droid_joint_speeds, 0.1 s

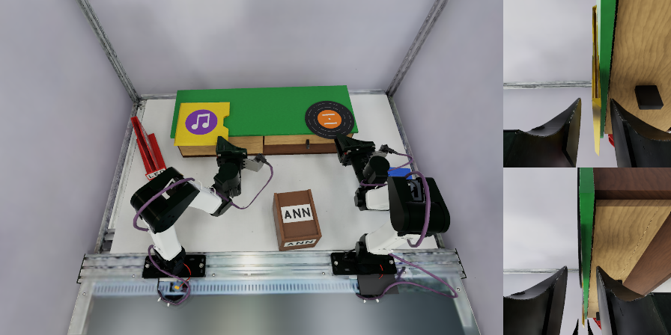R joints -3 88 16 73 -11 90, 384 -258 163, 99 14 -1, -1 -1 -100, 31. L joints -43 101 31 71 -44 92, 377 146 167, 100 1 0, 0 2 -100, 31. Camera -178 35 956, 50 1 -87, -1 -100 -2

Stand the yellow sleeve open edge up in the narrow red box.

[0.01, 0.01, 0.02, 0.04, 0.02, -0.02, 0.67, 0.00, 0.00, 0.00, 0.00, 0.00, 0.00, 0.68]
